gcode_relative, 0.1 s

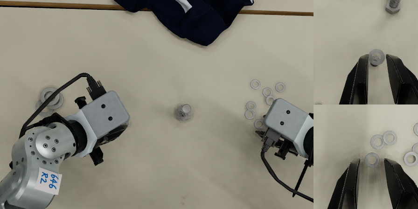R 283 -190 18, 30 50 -81, 85 -53 0, 26. L 295 76 70, 28 -54 -80, -88 -47 1, 18. Camera 241 10 683, 13 0 -99, -3 -100 0

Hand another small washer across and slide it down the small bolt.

T1 G91 G1 X0.0 Y0.0 Z0.0 A0.0 B0.0 C0.0 S25.5
T2 G91 G1 X0.1 Y0.4 Z2.7 A0.0 B0.0 C0.0 S0.0
